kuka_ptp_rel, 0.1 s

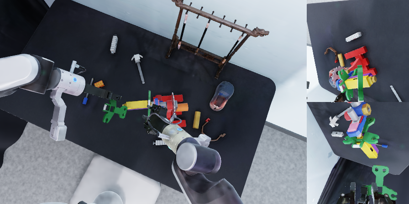R joints 119 51 -111 -108 -119 -27 -36, 432 -21 337, 26 64 -73, -94 -2 -35, 28. L joints -103 60 93 -108 3 -29 -55, 428 109 311, 26 -52 -81, -7 83 -55, 7. Camera 321 -96 1029, 21 11 -97, 48 -88 0

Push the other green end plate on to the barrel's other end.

R: PTP_REL {A1 -0.03, A2 0.01, A3 -0.01, A4 -0.04, A5 0.05, A6 -0.10, A7 0.10}
R: GRIP(27.8)
L: PTP_REL {A1 -0.69, A2 -2.42, A3 1.43, A4 0.64, A5 -1.63, A6 4.56, A7 -5.00}
L: GRIP(0.0)
